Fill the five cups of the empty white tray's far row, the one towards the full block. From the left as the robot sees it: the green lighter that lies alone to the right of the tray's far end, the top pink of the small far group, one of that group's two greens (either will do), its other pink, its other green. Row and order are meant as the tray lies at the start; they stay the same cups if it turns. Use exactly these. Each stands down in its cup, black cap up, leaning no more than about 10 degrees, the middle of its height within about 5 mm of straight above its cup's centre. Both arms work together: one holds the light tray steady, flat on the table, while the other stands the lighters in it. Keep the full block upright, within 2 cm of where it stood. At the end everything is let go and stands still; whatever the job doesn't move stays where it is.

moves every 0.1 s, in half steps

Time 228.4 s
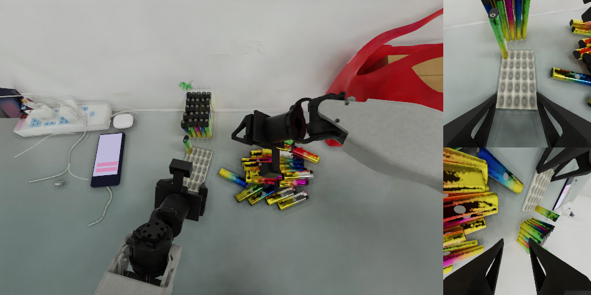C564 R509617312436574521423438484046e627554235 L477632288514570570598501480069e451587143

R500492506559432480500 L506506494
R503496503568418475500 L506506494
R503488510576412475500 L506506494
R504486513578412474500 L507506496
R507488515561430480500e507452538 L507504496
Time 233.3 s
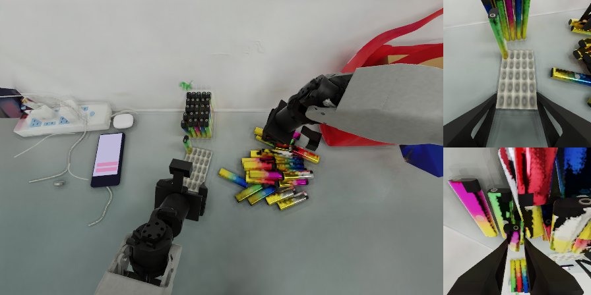C564 R529630322470594514455499411028e625534254 L477632288514570570598501480069e451587143

R506504498499500498493 L507504496
R504504501502500499493 L507504496
R505504503502500499493 L506506494
R504504501501500498493 L506506494
R504502499499500498495 L507506496
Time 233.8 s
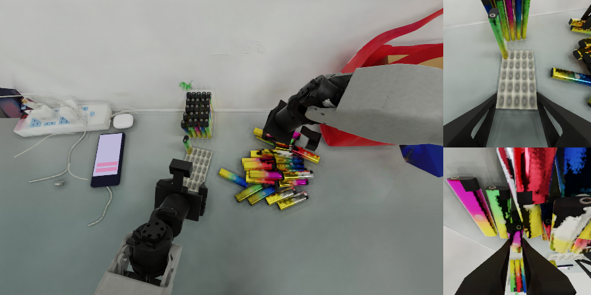C564 R529630322470594514455499410021e625534254 L477632288514570570598501480069e451587143

R504502499499500498495 L507506496
R502502499500500500507 L507506496
L506506494
L506506494
L506506494
L507506496
L507504496
L507504496
L505506494
R499484498500500500490 L507506496
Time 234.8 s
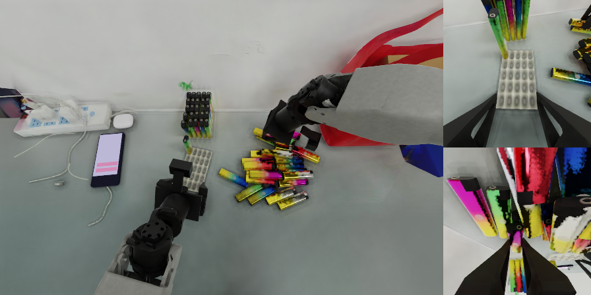C564 R529630322470594514455499410021e625534253 L477632288514570570598501480069e451587143

R495468497 L507504496
R476448489499504517490 L507506496
R452432485500506535490 L506506494
R438436481499508546490 L506506494
R437454473497506545490 L506506494
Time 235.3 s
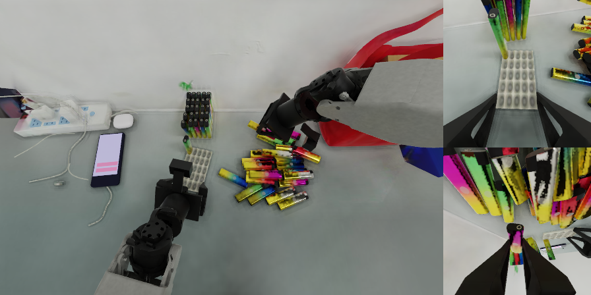C564 R522619320453586517452491413021e629535249 L477632288514570570598501480069e451587143

R432472462496506543490 L507504496
R425476460494504543490 L507504496
R448482474471534536490 L507504496
R477484492445562527490e491560457 L507506496
R489488497434574522490e488564453 L507506496
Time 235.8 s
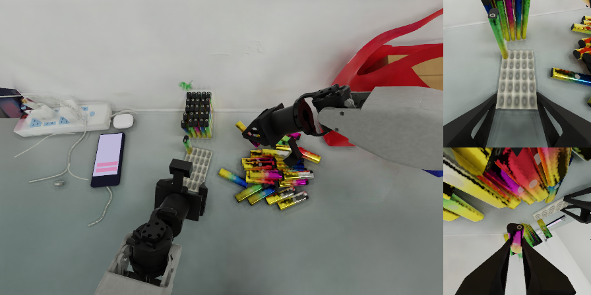C564 R514616316436575519435461435021e630544241 L477632288514570570598501480069e451587143

R488496487428578524490e484562455 L506506494
R486500481422584526490e483558457 L506506494
R485496484420586526490e480554460 L507506496
R484490488438566523490e483540472 L507504496
R483488491434572524490e481540472 L507506496
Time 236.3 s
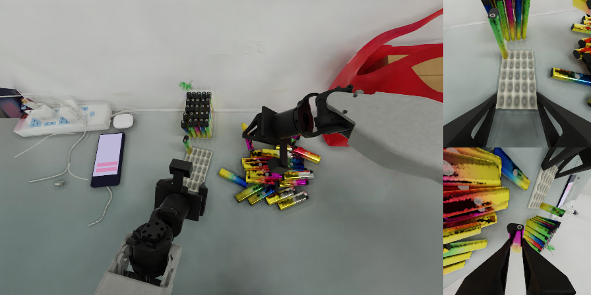C564 R514618314436575517424435502021e627555233 L477632288514570570598501480069e451587143

R483488493430578523490 L506506494
R482486495428582524490 L506506494
R483488493426582524490 L507506496
R484488496430580525490 L505506496
R485490498435576522490 L507504496
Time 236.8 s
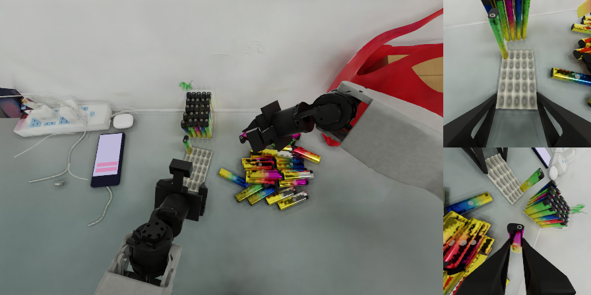C564 R513617314436575516460449576021e623562228 L477632288514570570598501480069e451587143

R487492498437574519490e461550462 L506506494
R485492498437574521490e454554459 L506506494
R482494495437576521490 L506506494
R483498491435574520490 L507506496
R455490482459542531490 L507504496
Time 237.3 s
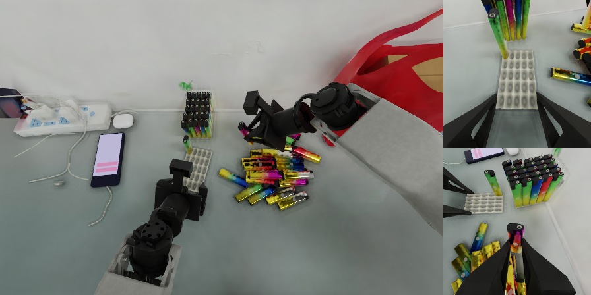C564 R513616314434574517530505595021e612575217 L477632288514570570598501480069e451587143

R428482478487514539490 L507506496
R419486474494506543490 L506506494
R422492476494506543490 L506506494
R423496481494506542490 L506506494
R434496489495504537490 L507504496
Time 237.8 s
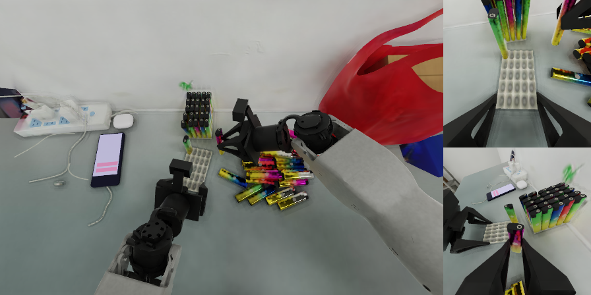C564 R495616307414548516529522593021e599584207 L477632288514570570598501480069e451587143

R453494496495504526490 L507504496
R464494505496504522490 L505506496
R467492510496504522490 L505506496
R472494513498504520490 L506506494
R473490508499502517490 L506506494
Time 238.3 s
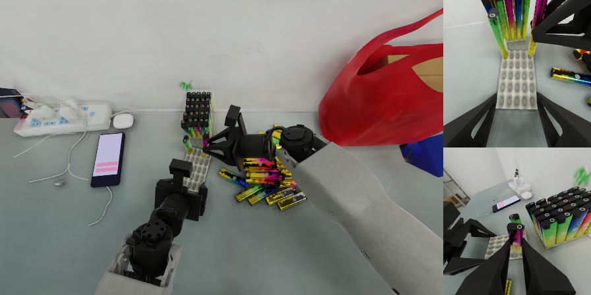C564 R486618306407533515525529592021e591587204 L477632288514570570598501480069e451587143

R479492506498502513490 L507506496
R486492510499504511490 L507504496
R488490514500504506490 L507506496
R490492516 L506506494
R489494518 L506506494
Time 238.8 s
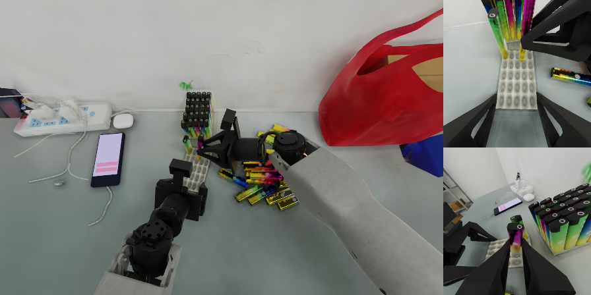C564 R483620306405529515524532592021e587588204 L477632288514570570598501480069e451587143

R491494517 L506506494
R493488517 L507504496
R496484516 L507504496
R500484515 L507504496
R500486515 L507506496
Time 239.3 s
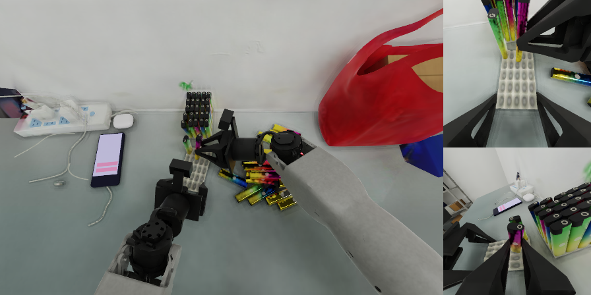C564 R482620306405528515524532592021e586588205 L477632288514570570598501480069e451587143

R499488511 L507506496
R500492506 L506506494
R501494504 L506506494
L506506494
L507504496
L507504496
L507506496
L507506496
L507506496
R492508507508498498490 L506506494
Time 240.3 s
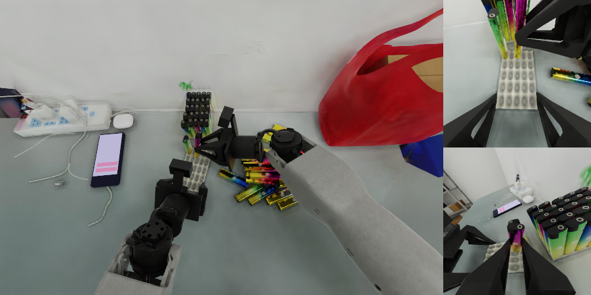C564 R481619307405527516524531592021e586588205 L477632288514570570598501480069e451587143

R483516512517496493490 L506506494
R487518512515496493490 L506506494
R491514505508498498490 L507506496
R497516503 L507506496
R499520502 L507504496
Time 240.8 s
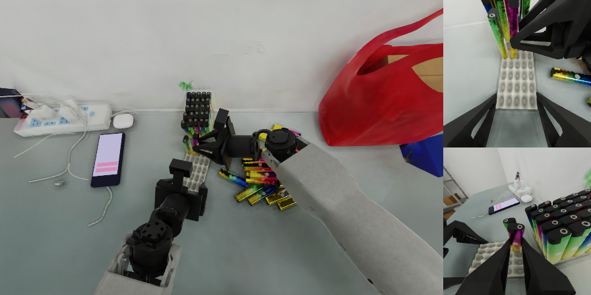C564 R480622309406528517524523594021e585588208 L477632288514570570598501480069e451587143

R496514507506498498490 L506506494
R497512511507498496490 L506506494
R500512508505500496490 L507504496
R502512506513502494490 L507504496
R502512508525502492490 L505504496
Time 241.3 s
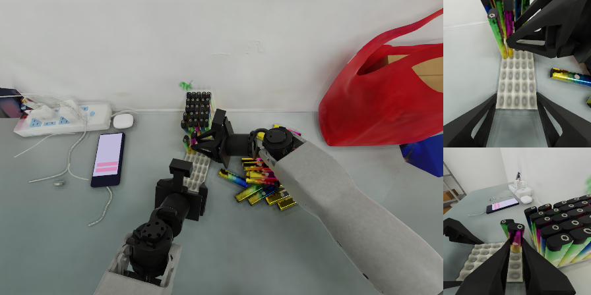C564 R478623311406528518522514596021e584588209 L477632288514570570598501480069e451587143

R503510503525502492490 L505504496
R503514497519502492490 L506504494
R502516493515504493490 L506504494
R505514496509504495490 L505504494
R506514498 L505504494
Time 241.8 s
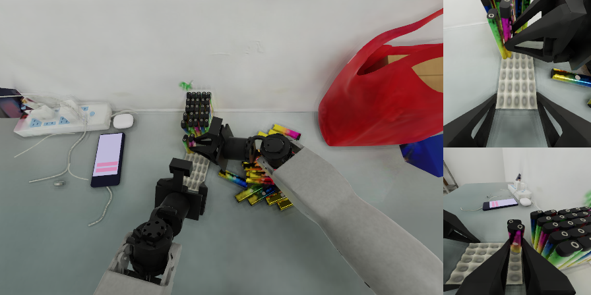C564 R477623310407528523524501597021e585588207 L477632288514570570598501480069e451587143

R508514498 L505504494
R508514500 L505504494
R506514500 L505504494
R506514500 L505504494
R506512500 L505504494
R506512500 L505504494
R506512500 L505504494
R502500499 L505504494
R499490498 L505504494
R499478498 L505504494
R499468498 L505504494
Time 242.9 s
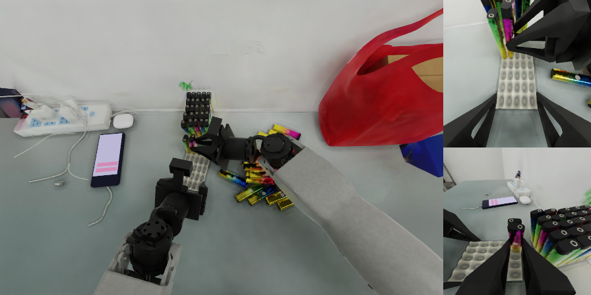C564 R478623310408531523525500597021e586588207 L477632288514570570598501480069e451587143

R506464494485498505490 L505504494
R515462489469498507490 L503504495
R522462489463498509490 L503504495
R521464487463498509490 L503504495
R505478494477498507490 L503504495
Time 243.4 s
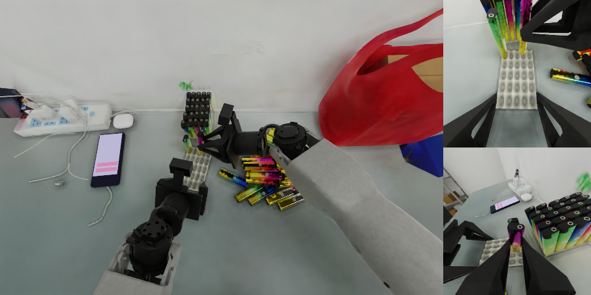C564 R484618308407534516525526593021e589587207 L477632288514570570598501479069e451587143

R490488501494498506490 L503504495
R482494503500498506490 L503504495
R478496504502496506490 L503504495
R476490505502496506490 L503504495
R481482506 L503504495
